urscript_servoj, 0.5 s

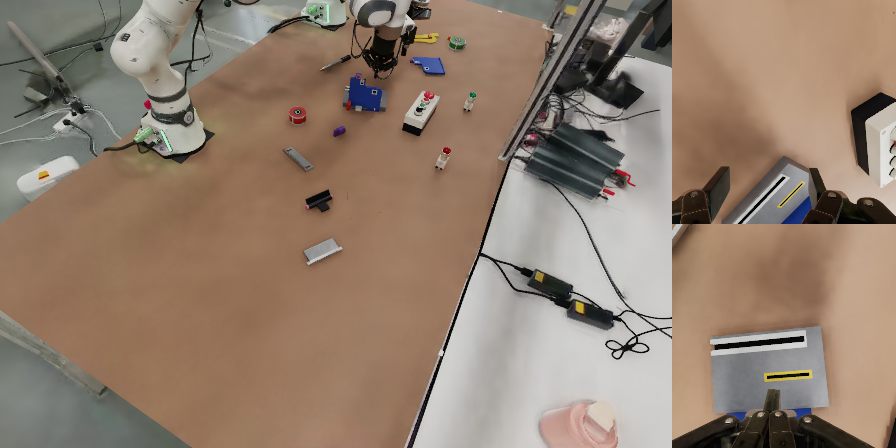R joints 20 39 32 -91 -8 127 -56, 449 14 128, -14 18 -97, 95 31 -8, 0. L joints -11 10 -26 -140 -77 166 -23, 450 215 112, 20 -51 -84, 85 -33 41, 67. Camera 859 -1163 863, -24 55 -80, 88 47 6
servoj([0.3510, 0.6892, 0.5562, -1.5931, -0.1419, 2.2225, -0.9787]) # right
rq_move(255) # right
servoj([-0.1863, 0.1787, -0.4493, -2.4499, -1.3408, 2.9029, -0.4065]) # left
rq_move(60) # left

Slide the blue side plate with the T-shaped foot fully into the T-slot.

servoj([0.5055, 0.8749, 0.4509, -1.3576, -0.2427, 2.1118, -0.8801]) # right
servoj([-0.2179, 0.1101, -0.3076, -2.5634, -0.6712, 2.9319, -0.7594]) # left
rq_move(62) # left
